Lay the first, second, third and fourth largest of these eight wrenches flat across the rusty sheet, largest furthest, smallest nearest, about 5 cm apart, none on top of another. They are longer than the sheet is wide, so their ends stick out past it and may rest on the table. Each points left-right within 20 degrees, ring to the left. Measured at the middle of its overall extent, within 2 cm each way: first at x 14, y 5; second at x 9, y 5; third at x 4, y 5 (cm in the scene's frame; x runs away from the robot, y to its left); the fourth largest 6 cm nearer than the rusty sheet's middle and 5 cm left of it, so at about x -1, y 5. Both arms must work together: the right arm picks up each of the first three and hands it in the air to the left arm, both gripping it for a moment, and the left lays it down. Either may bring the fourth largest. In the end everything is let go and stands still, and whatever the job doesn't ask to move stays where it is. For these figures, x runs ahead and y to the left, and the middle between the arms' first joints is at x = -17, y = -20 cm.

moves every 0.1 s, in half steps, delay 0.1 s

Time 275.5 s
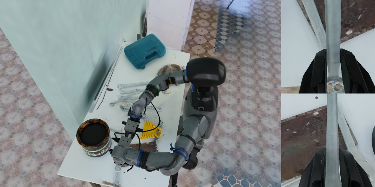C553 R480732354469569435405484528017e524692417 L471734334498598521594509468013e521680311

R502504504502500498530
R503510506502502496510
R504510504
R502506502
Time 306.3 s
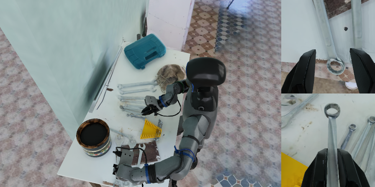C553 R498733394420557483476494597010e558719433 L471732321485593532594524475037e527677307

R503504434500470494491e459490489
R502504428500468494491
R501502436500472496491
R505506436502470496491
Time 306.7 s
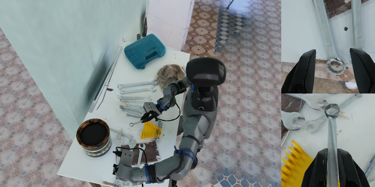C553 R497732382425558469458494591010e551717431 L471732321485593532594524475037e527677307

R504506428502468496491
R503502436500472498491
R505508438502472498491
R503508434502470500491
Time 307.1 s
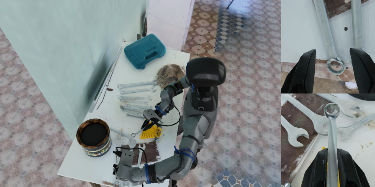C553 R498733371433560456442496582010e545715427 L471732321485593532594524475037e527677307

R503504442502474500491
R505506440502474498491
R506506430502470498491
R505504440500474500491
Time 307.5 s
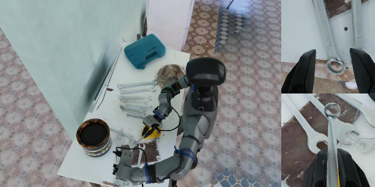C553 R499734360442561446429495570010e540713423 L471732321485593532594524475037e527677307

R503508442500474500491
R506508432500470500491
R503504440500476502491
R503506440500474500491
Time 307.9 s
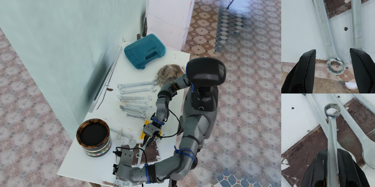C553 R501735348454561436417496556010e534709418 L471732321485593532594524475037e527677307

R504508432502468500491
R501502444500474502491
R500510452500474500491
R500512450500470500491
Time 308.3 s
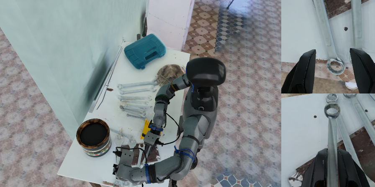C553 R503736338466562429409497540010e531704411 L471732321485593532594524475037e527677307

R499518444500474502491
R496522452500486502491
R493524463
R492516473
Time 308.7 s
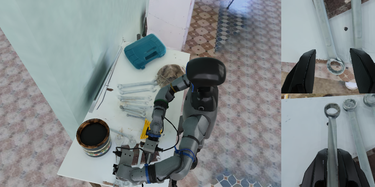C553 R503740329477563426404497528010e530701405 L471732321485593532594524475037e527677307

R491516483
R491514487
R493514489
R495514492
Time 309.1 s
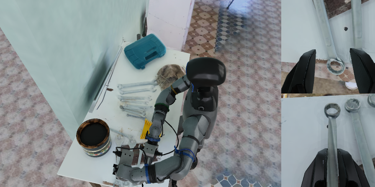C553 R503743327476563426404497528010e531702401 L471732321485593532594524475037e527677307

R497514492
R497514490
R497510492
R497504494
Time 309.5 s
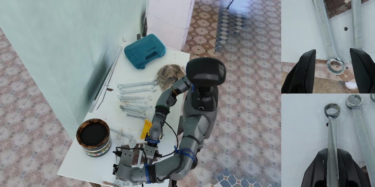C553 R502746326476563426404497528010e532702400 L471732321485593532594524475037e527677307

R498500496
R500498496
R500498496
R500498496
hold
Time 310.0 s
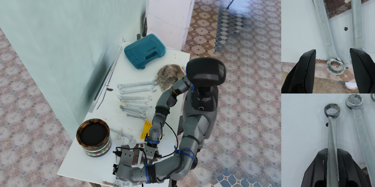C553 R502747326476562426404496528010e532702399 L471732321485593532594524475037e527677307

hold
R500498498500498500527
R500498498500498500527
R500500500500500500521
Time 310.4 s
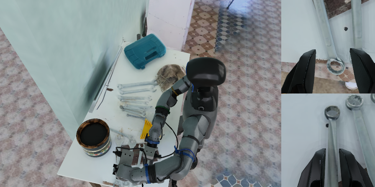C553 R502746325476562425404496528023e532702399 L471732321485593532594524475037e527677307

hold
hold
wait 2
R500482504
R500464506
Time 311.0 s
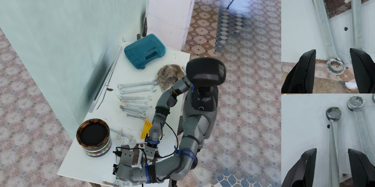C553 R502746325476562425404496527036e532702399 L471732321485593532594524475037e527677307

R503444512
R506434519
R508430529
R507432535
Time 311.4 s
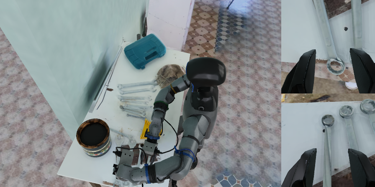C553 R501737328475562426404494528036e529700403 L471732321485593532594524475037e527677307

R509440535
R509448531
R507466517
R503482506
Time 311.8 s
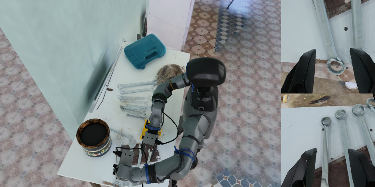C553 R502728334475562426404495528036e527698409 L471732321485593532594524475037e527677307

R500492502
R498494502
R498496500
R498496500
